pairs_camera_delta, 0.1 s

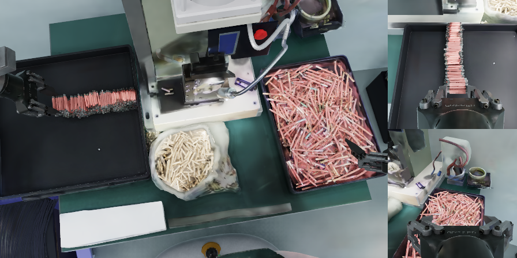R 359 -2 884, -37 -53 76, 90 -42 13, 102. L -312 -56 979, 41 21 89, 16 94 -29, 40. Camera 1012, 0 -30 -95

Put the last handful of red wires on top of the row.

L: position x=+1 y=-2 z=+7 rotation rx=+0.2 ry=+0.2 rz=+0.1 grip=-15
